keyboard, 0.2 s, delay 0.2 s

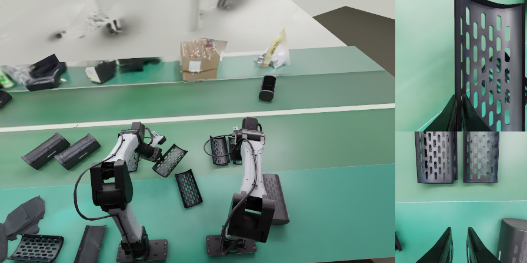R 161 704 436, -2 95 32, 100 0 6, 18. L -205 787 478, 44 89 13, 83 -34 -45, 7. Camera 896, -2 77 64, 100 3 0

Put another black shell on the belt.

R> a4 f3 w5 z14 L> a17 f7 w9 i1 q4 x7
